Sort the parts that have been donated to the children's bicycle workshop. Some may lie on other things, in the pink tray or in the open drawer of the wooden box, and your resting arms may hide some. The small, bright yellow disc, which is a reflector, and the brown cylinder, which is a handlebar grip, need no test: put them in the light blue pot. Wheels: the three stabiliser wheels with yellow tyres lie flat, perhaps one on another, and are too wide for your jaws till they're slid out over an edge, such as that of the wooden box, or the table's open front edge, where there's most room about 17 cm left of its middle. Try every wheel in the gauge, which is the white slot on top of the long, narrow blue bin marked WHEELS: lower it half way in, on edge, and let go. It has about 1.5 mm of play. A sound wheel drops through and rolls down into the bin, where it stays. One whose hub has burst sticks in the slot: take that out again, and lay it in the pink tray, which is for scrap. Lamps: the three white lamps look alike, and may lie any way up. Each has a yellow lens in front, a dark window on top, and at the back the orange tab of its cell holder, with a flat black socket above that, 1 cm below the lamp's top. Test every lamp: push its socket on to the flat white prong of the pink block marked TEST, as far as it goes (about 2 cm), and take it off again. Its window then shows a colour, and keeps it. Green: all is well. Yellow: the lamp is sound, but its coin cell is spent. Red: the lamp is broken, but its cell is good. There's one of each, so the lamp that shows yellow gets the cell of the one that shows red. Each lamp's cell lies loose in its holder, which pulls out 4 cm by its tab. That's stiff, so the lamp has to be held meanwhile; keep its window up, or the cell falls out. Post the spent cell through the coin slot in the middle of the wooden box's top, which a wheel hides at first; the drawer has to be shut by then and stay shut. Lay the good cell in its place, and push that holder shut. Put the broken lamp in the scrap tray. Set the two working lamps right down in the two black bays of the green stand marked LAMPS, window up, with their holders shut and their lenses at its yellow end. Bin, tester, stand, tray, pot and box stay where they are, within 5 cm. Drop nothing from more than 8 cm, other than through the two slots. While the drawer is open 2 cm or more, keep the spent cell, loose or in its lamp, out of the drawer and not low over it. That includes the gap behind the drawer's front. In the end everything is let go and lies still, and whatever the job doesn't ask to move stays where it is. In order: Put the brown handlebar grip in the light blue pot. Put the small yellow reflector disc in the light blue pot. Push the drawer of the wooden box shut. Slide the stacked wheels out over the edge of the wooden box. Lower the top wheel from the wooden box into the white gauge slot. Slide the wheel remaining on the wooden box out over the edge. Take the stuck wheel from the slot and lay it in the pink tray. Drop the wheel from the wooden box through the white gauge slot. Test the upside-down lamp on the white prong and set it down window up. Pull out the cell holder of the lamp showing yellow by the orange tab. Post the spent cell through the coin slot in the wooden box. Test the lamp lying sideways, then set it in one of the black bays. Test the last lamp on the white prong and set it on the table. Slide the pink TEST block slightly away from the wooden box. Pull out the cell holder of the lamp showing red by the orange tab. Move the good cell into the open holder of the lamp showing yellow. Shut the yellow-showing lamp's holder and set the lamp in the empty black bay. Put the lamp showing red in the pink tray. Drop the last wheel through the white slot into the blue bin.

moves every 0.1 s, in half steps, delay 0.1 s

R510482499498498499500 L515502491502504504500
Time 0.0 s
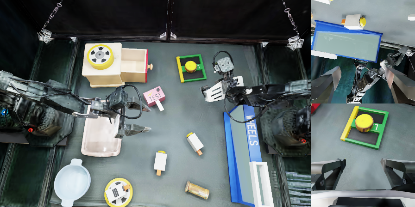C569 R550679343467576556410492458064 L494656300593537496498517598064

R521464501496494495500 L531502479502506508500
R532440501495492497500 L550500465503510511500
R537428501492494498500 L562496456504512512500
R535430500492494498500 L563496459506512513500
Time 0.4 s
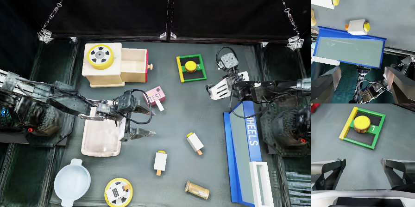C569 R554673343468578553412495454064 L499658296590543492501516599064

R533428499492494498500 L560496455506514513500
R531420500493492500500 L563496451506514513500
R531414500493492500500 L566496446506514513500
R515438502493496503500 L546490463505510508500
